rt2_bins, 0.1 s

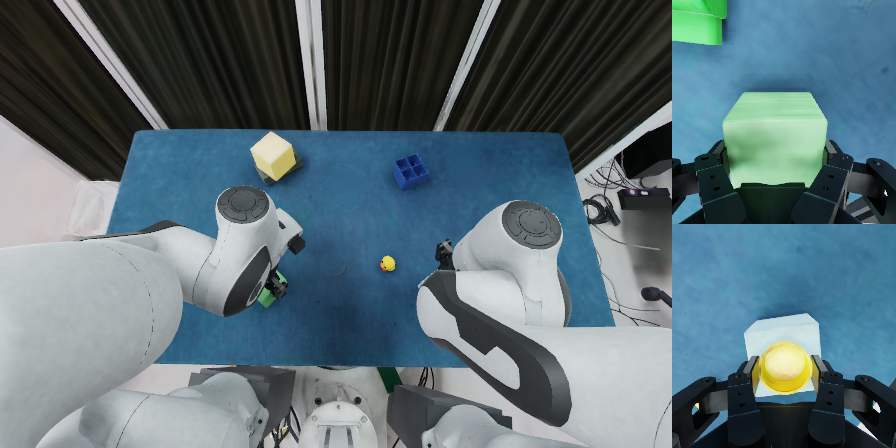R 304 -185 97, 0 0 -100, -80 -60 0, 43. L 264 207 61, -12 9 -99, -60 -80 0, 65. Camera 121 26 826, 36 5 -93, 12 -99 -1

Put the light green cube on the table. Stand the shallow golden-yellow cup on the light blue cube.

0 128 128 128 128 129 128 69 128 128 127 129 127 128 0
